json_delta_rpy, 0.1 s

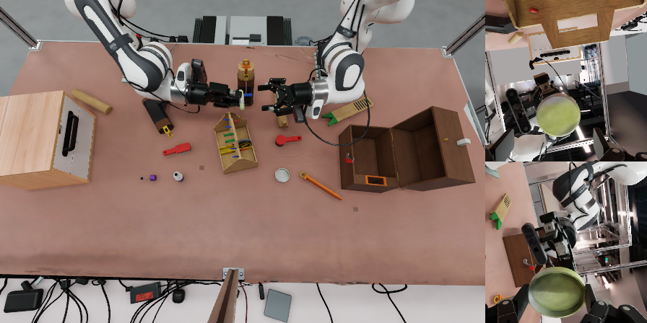R 398 16 315, 11 99 -5, 20 2 98, 68. L 391 82 314, 13 -99 1, 98 13 14, 89. Camera 836 32 936, -32 -1 -95, -2 100 0

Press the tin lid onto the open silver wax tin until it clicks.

{"right": {"grip": 0.32}, "left": {"position": {"x": 1.3, "y": -6.8, "z": -0.4}}}
